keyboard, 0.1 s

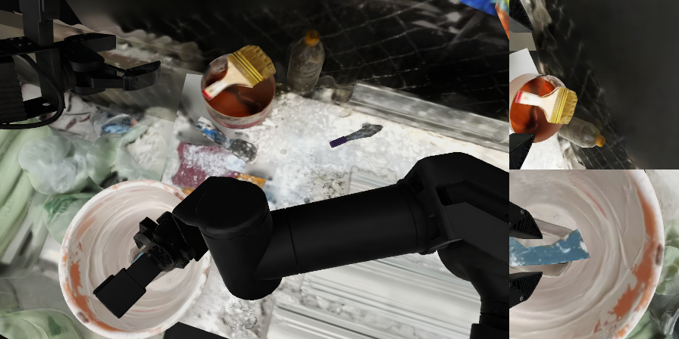R -200 633 41, -45 89 -8, -67 -28 68, 41. L -202 495 382, 52 56 64, 81 -10 -57, 108. Camera 766, 0 95 30, 100 0 0

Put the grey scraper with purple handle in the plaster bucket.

R> d4 r20 w2 x1
